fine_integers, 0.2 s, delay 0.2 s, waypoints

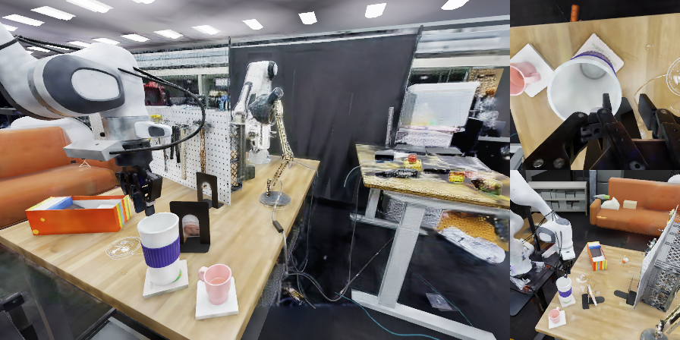R 415 -26 192, 0 -7 -100, -1 100 -7, 36. Camera 143 -470 444, 84 45 -31, 48 -88 3
41502,-2587,19244,128,-31353,1144,3625

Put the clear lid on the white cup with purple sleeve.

42072,1817,23244,126,-31370,1123,4196
